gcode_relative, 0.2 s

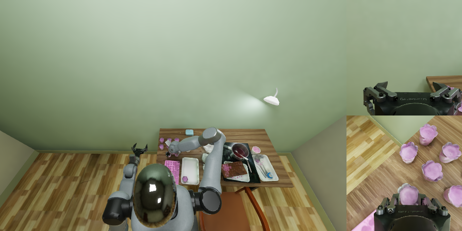R 479 -15 43, 26 22 -94, 64 -77 0, 41. L 543 228 168, 95 -14 -29, -15 -99 -1, 102. Camera -98 -64 1289, 65 -2 -76, -6 -100 -3

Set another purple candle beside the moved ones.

T1 G91 G1 X-0.1 Y-0.1 Z-1.2 A0.0 B0.0 C0.0 S24.6
